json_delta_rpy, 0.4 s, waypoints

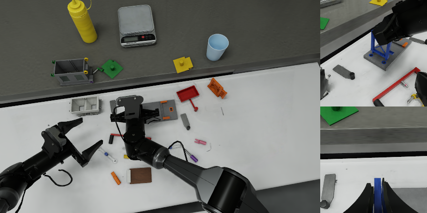R 466 49 102, 80 0 -60, -1 -100 -1, 7. L 370 203 146, 56 -75 -36, -80 -60 -1, 97. Camera 161 1 794, 38 -5 -92, -14 -99 0

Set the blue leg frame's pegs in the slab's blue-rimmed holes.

{"right": {"position": {"x": -1.7, "y": 2.3, "z": 0.0}, "rotation": {"roll": 0.5, "pitch": 0.5, "yaw": 0.8}, "grip": 0.00}, "left": {"position": {"x": -0.7, "y": 0.4, "z": 0.0}, "rotation": {"roll": -0.2, "pitch": -0.3, "yaw": 0.3}, "grip": 0.98}}
